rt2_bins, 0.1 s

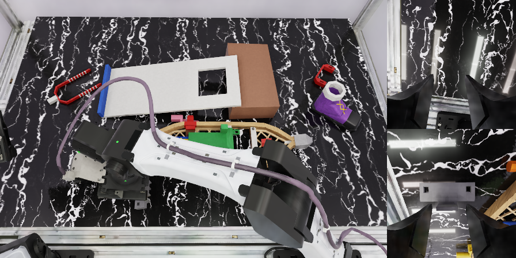R 175 107 58, 0 23 -97, 100 0 0, 48. L 219 390 157, 52 8 -85, 15 -99 -1, 43. Camera -10 -11 724, 45 -1 -89, 0 -100 1

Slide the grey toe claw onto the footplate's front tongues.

0 128 128 128 128 128 128 112 128 128 128 128 128 128 124
